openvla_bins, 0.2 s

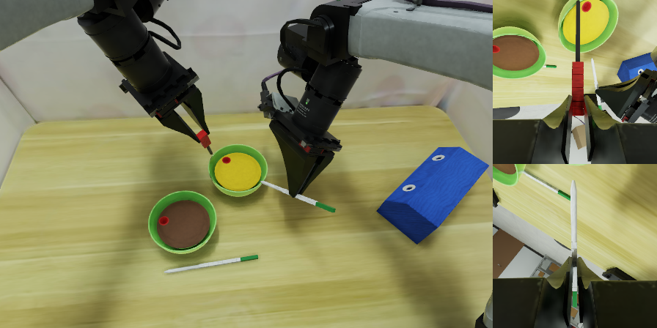R 76 35 499, -39 81 44, 79 5 61, 5. L -74 -51 475, 31 49 81, 75 -66 11, 13. Camera 544, 5 -59 -81

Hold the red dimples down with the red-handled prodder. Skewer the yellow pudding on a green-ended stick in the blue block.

128 128 128 128 128 128 0 130 127 131 124 131 125 0
